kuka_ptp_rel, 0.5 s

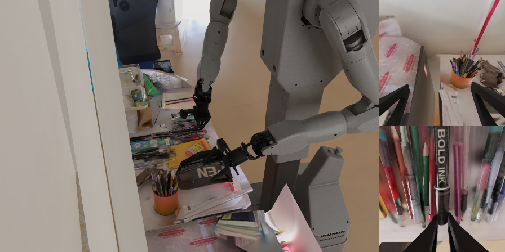R joints -32 -51 90 92 -111 -22 -45, 339 -232 18, 4 0 -100, -2 -100 0, 14. L joints -29 7 7 -115 8 22 3, 453 298 256, 90 0 -43, 0 -100 0, 89. Torso joints -106. Base. Head -25 62. Camera 815 1452 1469, -19 -75 -64, -97 24 0

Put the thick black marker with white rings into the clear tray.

R: PTP_REL {A1 -1.12, A2 -2.88, A3 -1.11, A4 4.98, A5 -1.84, A6 -0.20, A7 -2.87}
R: GRIP(10.4)
